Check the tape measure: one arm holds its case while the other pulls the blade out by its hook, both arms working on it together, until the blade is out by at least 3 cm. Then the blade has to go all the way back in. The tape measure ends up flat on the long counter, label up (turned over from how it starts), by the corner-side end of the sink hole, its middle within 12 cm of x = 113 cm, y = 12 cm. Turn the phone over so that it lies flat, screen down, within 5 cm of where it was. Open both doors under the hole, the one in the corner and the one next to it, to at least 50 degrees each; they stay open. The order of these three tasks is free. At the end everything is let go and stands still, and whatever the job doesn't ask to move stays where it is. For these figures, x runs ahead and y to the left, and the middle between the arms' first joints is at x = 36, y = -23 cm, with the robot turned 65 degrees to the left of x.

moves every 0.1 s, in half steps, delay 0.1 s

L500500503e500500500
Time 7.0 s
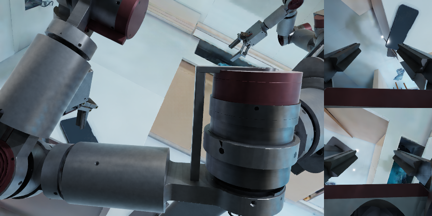C542 R638623507478596520503480598082e697578516 L483624332502600500565498576082e476576285

L496500504501502501500e499498501
L494502511503508500500e500500503
L494504520503512500500e500500508
L494504525503514500500e500500511
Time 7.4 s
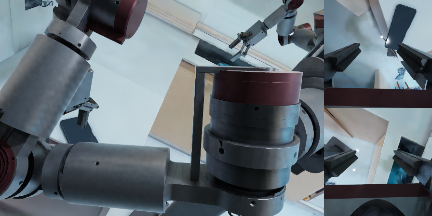C542 R638623507478596520503480598082e697578516 L483625334503600502569497572082e476576286

L493506530503518500500e500500514
L491508534506522500500e500502514
L490508538506526500500e501502516
L489510542507528501500e501502518
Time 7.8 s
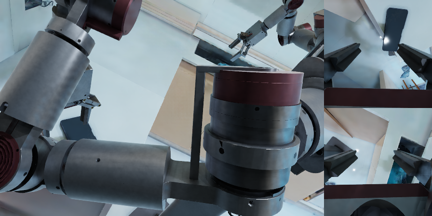C542 R638623507478596520503480598082e697578516 L482626340504600504580494560082e476577288

L487512547507530501500e501502521
L486514548506532503500e501502521
L484514552507534504500e501500524
L481514552507536507500e503502523
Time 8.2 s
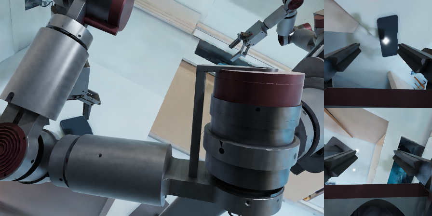C542 R638623507478596520503480598082e697578516 L480630351505600508594492534082e477578293

L479514552507536507500e503502525
L477514554507538507500e503502525
L477516554507540510500e504500527
L474516554506540511500e504500527
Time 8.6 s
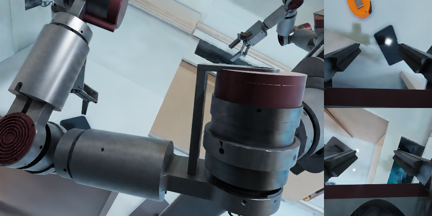C542 R638623507478596520503480598082e697578516 L477633361503599512600496508082e478578297

L473516552504540513500e504500527
L472516551504540516500e506500525
L470516549504540516500e506500525
L469514545503540514500e506500525
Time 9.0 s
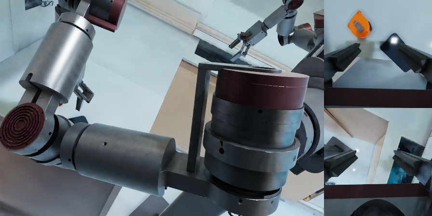C542 R638623507478596520503480598082e697578516 L472637372498599515597505476082e479579303

L469512545501540516500e506498525
L469512542500538517500e506498525
L469510539500536517500e506498523
L470508535500534517500e506498520
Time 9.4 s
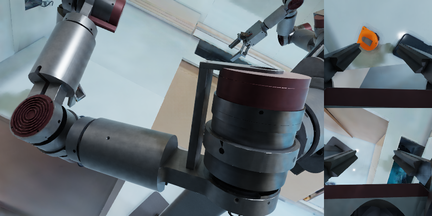C542 R638623507478596520503480598082e697578516 L466640381493598518584516447082e480579308

L470508532499532516500e504498518
L473506530497528514500e504498518
L476504527499526513500e504498516
L477502523499524513500e504500513
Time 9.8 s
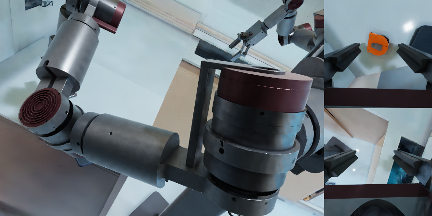C542 R638623507478596520503480598082e697578516 L461643388487597519564523427082e481579312

L479502518499518510500e504500510
L483500514499514510500e503498508
L486498508499510507500e501498504
L489498506499506504500e500498503
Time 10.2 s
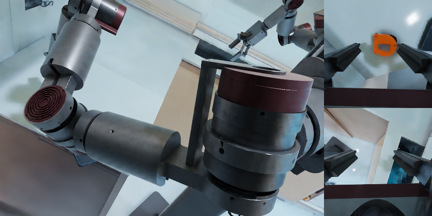C542 R638623507478596520503480598082e697578516 L459644391483597520553526419082e482579314

L492498503e500498500
L494496500
L493496499
L493496499
L496498499
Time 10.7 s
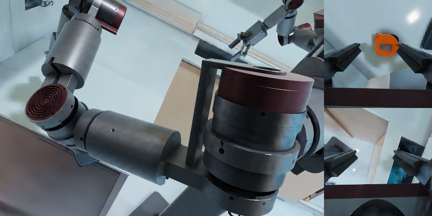C542 R638623507478596520503480598082e697578516 L458644392483596520552526419082e482579315

hold
hold
R500500500500500500460 L501508493494500494500
R500500500500500500460 L501516487487500487500
R500500500500500500460 L503514486484500487500
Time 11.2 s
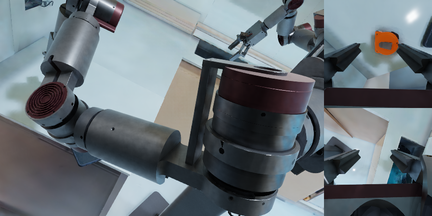C542 R638623507478596520503480598053e697578516 L457645390486598515553520418082e482577316

R500500500500500500467e517474511 L503506494492500491500
R500500500500500500481e521470513 L503508497494502494500
R500496506501500501492 L503512494493502493500
L503512494493500493500
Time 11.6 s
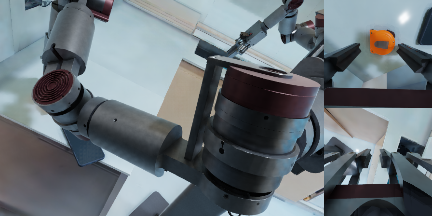C542 R638623507478596520503481598021e699575517 L458647388491599510553513416082e483575320

R503502497 L501510496493500493500
L503510497494500494500
L503506500
Re508480509 L500506500
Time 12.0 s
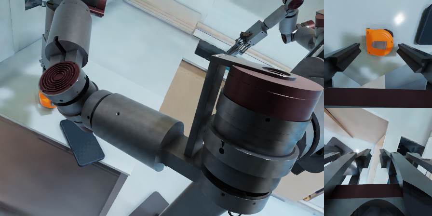C542 R638623507478596520503481598021e700575517 L458649387495600505554507416082e484573324

Re508480509 L500508500499502499500
L500510500
L501510501
L501508501
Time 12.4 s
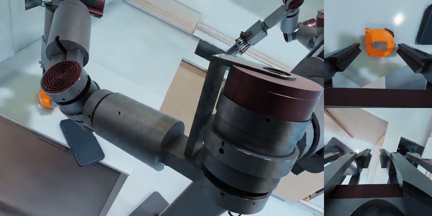C542 R638622507477595520503480598021e701573518 L458651387496600505553506415082e484573325

L501506499
L501506499
L500506500
L500506500
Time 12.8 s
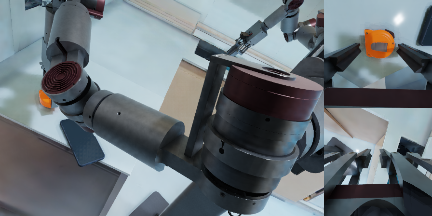C542 R638623507478595520503481598021e701572518 L458652387496600505553506415082e485573325

Re500490506 L500506500
Re500490506 L500506500
L500506500
L501506499
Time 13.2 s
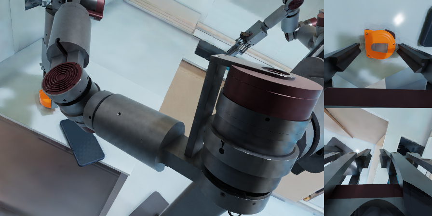C542 R638622507478595520503481598021e702571518 L458653387497600505553506415082e485574325

L501506499
L500506500
L500504500
L500504500
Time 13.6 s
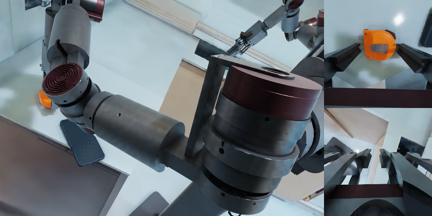C542 R638623507478595520503481598021e702571518 L458654387497600505553506415082e485574325

L500504500497500500500
hold
hold
hold
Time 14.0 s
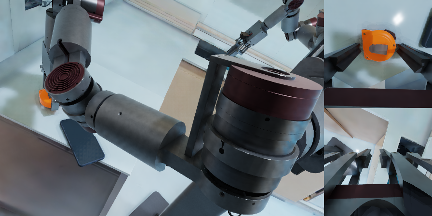C542 R638623507478595520503481598021e702571519 L458655387497600504553505415082e485574326

hold
L500500500500500500460
L500500500500500500460
L500500500500500500460
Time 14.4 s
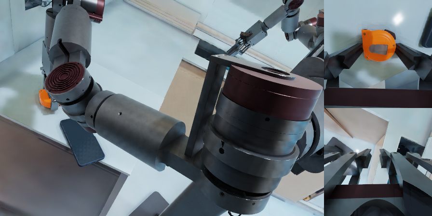C542 R638623507478595520503481598021e702571519 L458655387497600504553505415067e485574326

L500500500500500500460
L500500500500500500460
L500500500500500500460
L500478500
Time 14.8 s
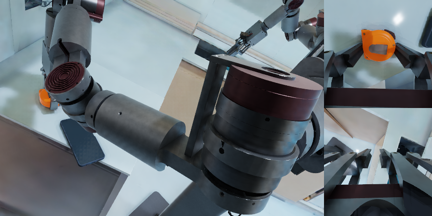C542 R638623507478595520503481598021e702571519 L458655387497600504553505415067e485574326

L500456500
L500436500506500503490
L501426499510500507490
L500424494510500510490
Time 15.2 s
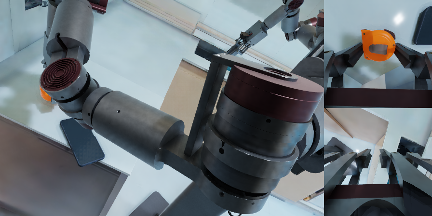C542 R638623507478595520503481598021e702571519 L459645387495600506553508415067e484572324

L500424494510500510490
L499456496507500507490
L496486499
hold
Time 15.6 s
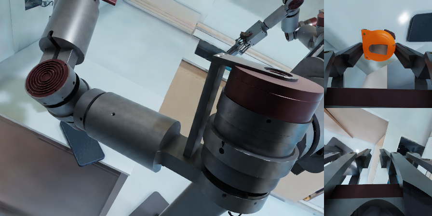C542 R638623507478595520503481598021e702571519 L459634387490599512552515416067e480571320

hold
hold
L507504507501500499490e501502501
L528512528508498497490e506510503
L556522557514496494490e513522504
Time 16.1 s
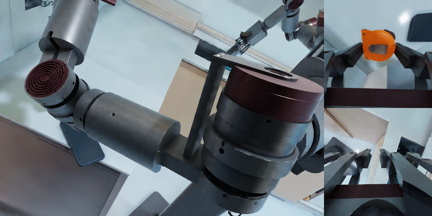C542 R638623507478595520503481598021e702571519 L460634388490599513553517417067e481571320

L592532578521498490490e520532509
L628534595527496485490e525542506
L662532598530496476490e531548506
L695522597530496468490e535552504
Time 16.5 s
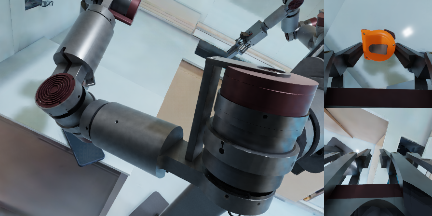C542 R638623507478595520503481598021e702571519 L481639405498595530559525423067e485578320

L719510584530496459490e540554503
L735492569528496452490e542554497
L737474546524496448490e542552494
L726456526520498446490e542548494
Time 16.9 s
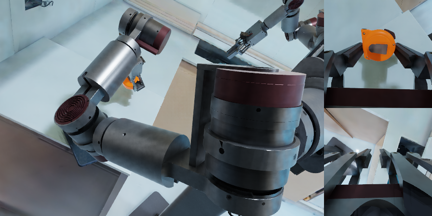C542 R638623507478595520503481598021e702571519 L526639422524584550571520432067e492588321

L702444511514498449490e540542494
L667442498509498455490e534534494
L624450492507502465490e525526494
L572468493504502479490e516516496
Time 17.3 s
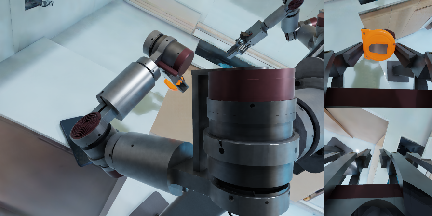C542 R638623507478595520503481598021e702571519 L566626424550564558576499435067e500596319

L528488497500500492490e507506499
L507498499
hold
hold
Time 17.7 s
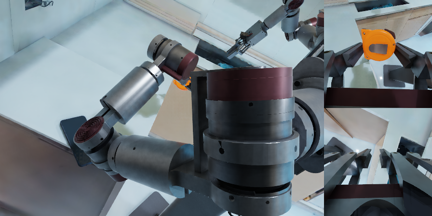C542 R638623507478595520503481598021e701572518 L570625424552562558576497435067e501598319

hold
R490500496499502501500e487506501
R463500486493506507500e469518500
R429496469483510514500e448530496
R398494449474516520500e425542490
R374490430467520521500e402550481
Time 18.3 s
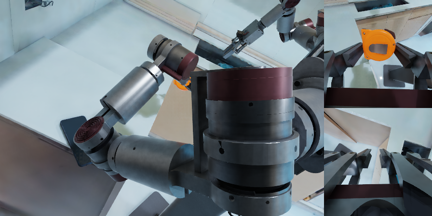C542 R626622501471595512513492599021e691577517 L570625424552562558576497435067e501598319

R362486412462522521500e386554467
R355482393455524520500e377554453
R356480375450524515500e374552439
R368476361449522508500e372544425
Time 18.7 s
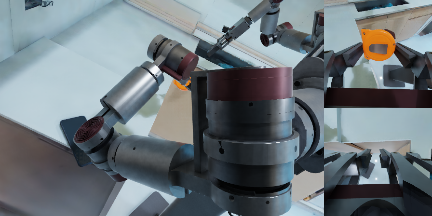C542 R601620484460591493530520593021e672586510 L570625424552562558576497435067e501598319

R380474351449520503500e377534413
R397476346451518496500e389526405
R417478348456514490500e403518405
R438480358463510489500e420510411
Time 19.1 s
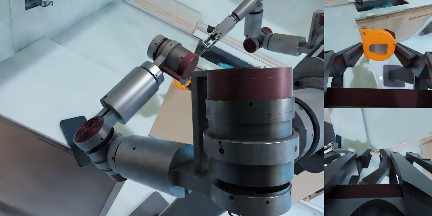C542 R577615456457585469545550574021e649593494 L570625424552562558576497435067e501598319

R458482378472506489500e438504421
R473486405479504490500e458502438
R485492442487502493500e476500462
R494496477e490500484
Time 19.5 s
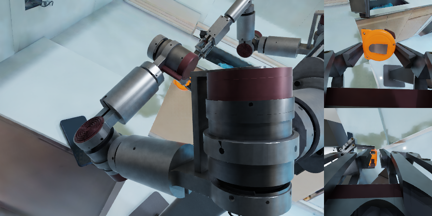C542 R569612434461581455553559561021e637594480 L570625424552562558576497435067e501598319

R500498494
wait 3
R499502499
R499504499
R499506499
R499506499
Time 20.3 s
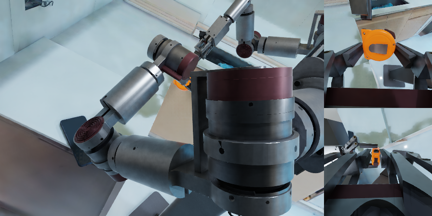C542 R569612432461580454554560560021e636594478 L570625424552562558576497435067e501598319

R499504499
R499504499
R499504499
R500506497
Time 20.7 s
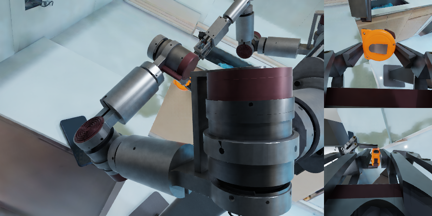C542 R568612432461580454554560559021e637594478 L570625424552562558576497435067e501598319

R500506497
R499504499
R499504499
R499504499
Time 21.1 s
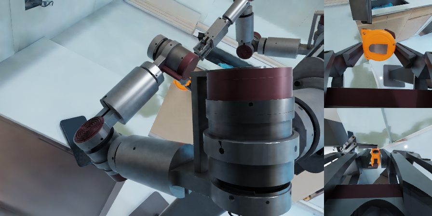C542 R568613432461580454554560559021e637595478 L570625424552562558576497435067e501598319

R499506499
R500506497
R500506497
R497504497
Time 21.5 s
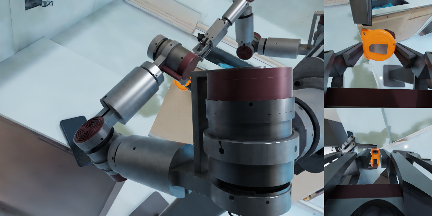C542 R568614431461580454554560559021e637595477 L570625424552562558576497435067e501598319

R497504497
R499504499
R499504499
R499504499
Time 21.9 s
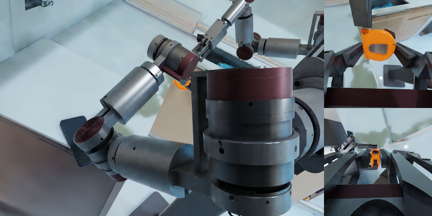C542 R567615431461580454554560559021e637595477 L570625424552562558576497435067e501598319

R499504499
R499504496
R499504496
R499504499
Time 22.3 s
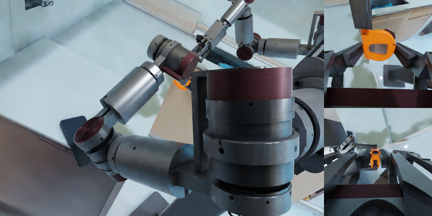C542 R567615431461580454554560559021e638596477 L570625424552562558576497435067e501598319

R499504499
hold
R499504499
R497504497
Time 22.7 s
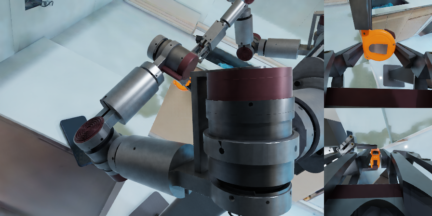C542 R567616430461580454554560559021e638596477 L570625424552562558576496435067e501598319

R500500500
R500500500
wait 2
R500500500500500500492
R500500500500500500492
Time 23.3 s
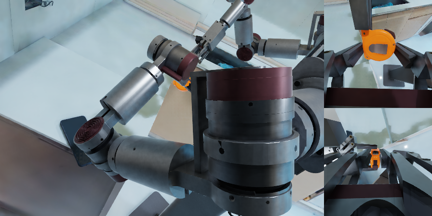C542 R567616430461580454554560560020e638596476 L570625424552563558576496435067e501598319

R500500500500500500495
hold
hold
hold
R500500500500500500486
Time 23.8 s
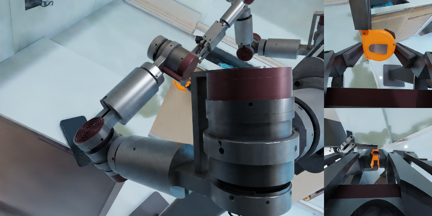C542 R567616430461580454554560560015e638596476 L570625423552563558576496435067e501598319

R500500500500500500486
R500500500500500500490
R500500500500500500491
R500500500500500500491
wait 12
R501496501
R503494503
R504494504
R503492506
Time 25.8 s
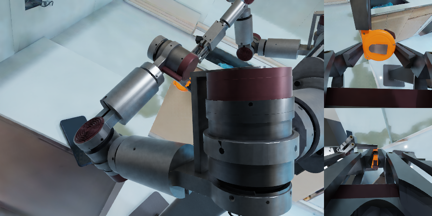C542 R567616430462580454554560560011e638596477 L570625424552562558576496435067e501598319

R504490507
R506486509
R507484510
R508484511
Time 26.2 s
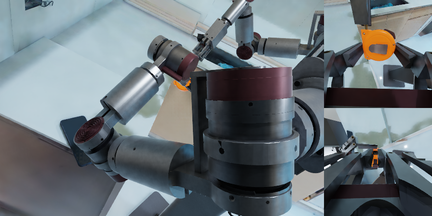C542 R568614432462580454554560560011e637595477 L570625424552562558576496435067e501598319

R508482511
R507482510
R507484510
R508484511
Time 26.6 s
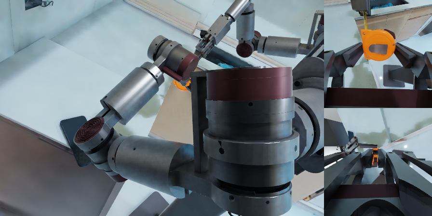C542 R570610434462580454554560560011e636593479 L570625424552562558576496435067e501598319

R508482511
R507482510
R503490506e501490516
Re503496514
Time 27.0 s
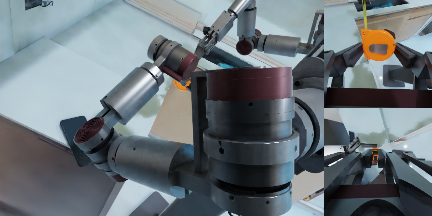C542 R571607435462580454554560560011e635591480 L570625424552562558576496435067e501598319

hold
hold
hold
R499508496
R494516491
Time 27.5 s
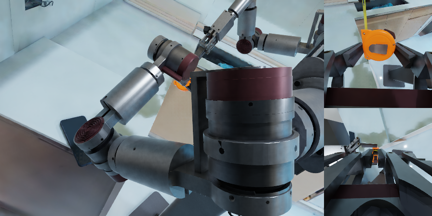C542 R571607436462580454554560560011e636591482 L570625424552562558576496435067e501598319

R492520489
R492520489
R492520489
R490520487
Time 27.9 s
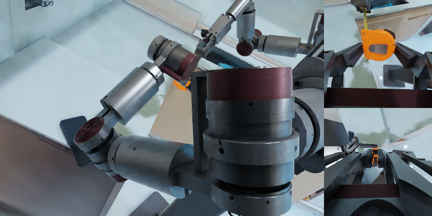C542 R570610434461580454554560560011e637593480 L570625424552562558576497435067e501598319

R492520489
R492520489
R494516491
R496512493
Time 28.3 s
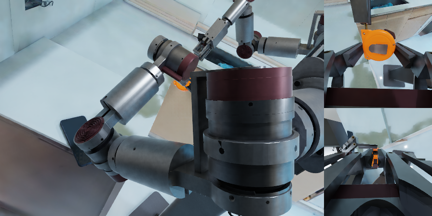C542 R568614431461580454554560560011e638595479 L570625424552562558576497435067e501598319

R497506497500500500515
R500502500500500500515
R500500500500500500512
hold
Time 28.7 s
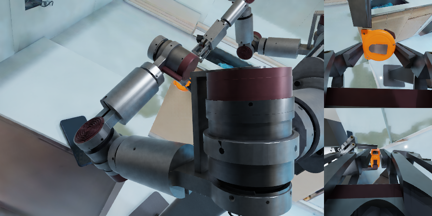C542 R567615431461580454554560559023e638595478 L570625424552562558576497435067e501598319

hold
hold
hold
R504492504500500500512
R510484510500500500512
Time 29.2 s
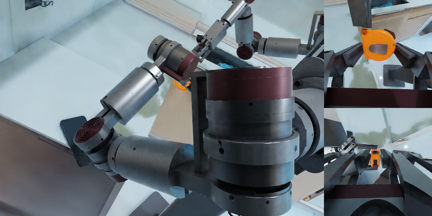C542 R568615431461580454554560560027e639596479 L570625424552562558576497435067e502598318

R514482511493504507525 L499496501507500496490
R516484510486510514519 L497494503513500490490
R518494507483512517528 L496496501513500487490
R518500504483512517519 L496496501511500489490
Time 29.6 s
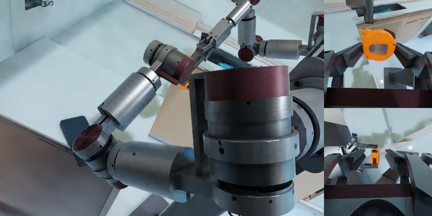C542 R570611433454574451551567553053e644599479 L570623424556556562575498434067e502600315

R518506501483512517526 L496494501511498489490
R516510499484512518517 L494494500513498487490
R513512496483512517511 L494496500513500487490
R513510496483512517500 L493496501511500486490
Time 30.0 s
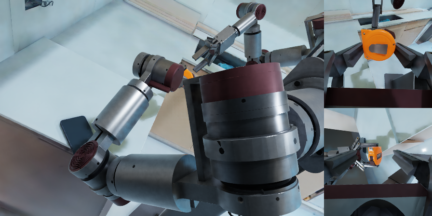C542 R572611433438559448544581539082e664611475 L570621425560543567575499434067e503604306

R513510496483512517500 L496494501511498486490
R513512493483512517500 L496494501510498487490
R510514490483512517500 L496494501511500489490
R507514487483512517500 L496492501513500487490
